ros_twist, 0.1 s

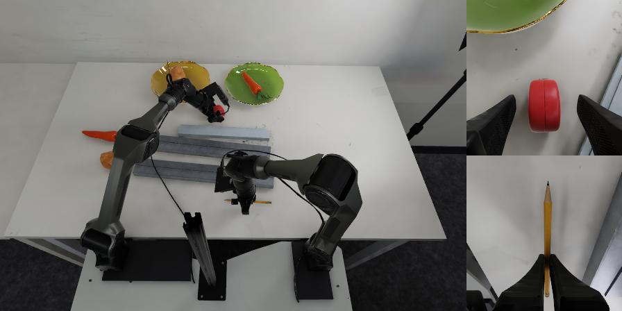R 156 -102 36, -2 -18 -98, 100 -6 -1, 6. L 527 13 31, 24 -50 -83, -89 -45 1, 71. Camera -195 -36 889, 52 -2 -85, 0 -100 2

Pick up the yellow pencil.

right_twist: {linear: {x: -0.023, y: -0.229, z: -0.037}, angular: {x: -0.04, y: 0.01, z: 0.59}}
right_gripper: {position: 0.000}
left_twist: {linear: {x: 0.000, y: 0.000, z: 0.000}, angular: {x: 0.00, y: 0.00, z: 0.00}}
left_gripper: {position: 0.070}
